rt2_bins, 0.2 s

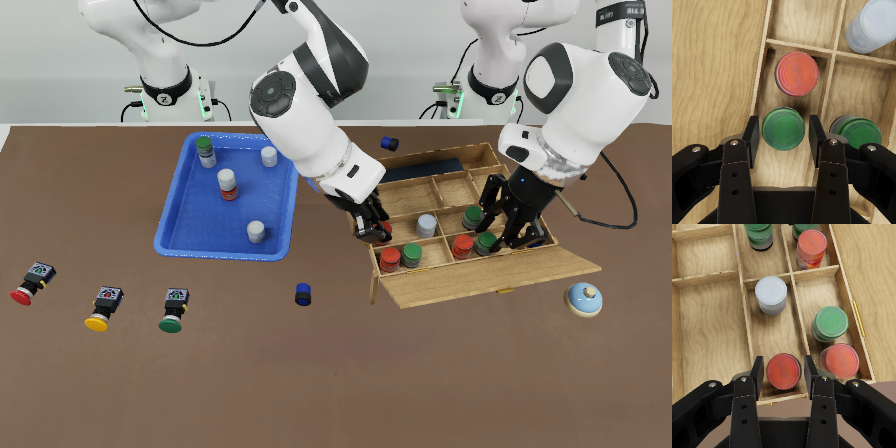R 524 79 127, 0 50 -87, 100 1 0, 41. L 549 263 124, 12 -32 -94, -94 -35 0, 42. Camera 1050 -25 873, -58 2 -81, 2 100 1

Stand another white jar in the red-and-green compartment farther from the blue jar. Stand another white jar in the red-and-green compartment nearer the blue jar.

0 127 127 133 128 128 128 133 127 128 134 128 128 128 133
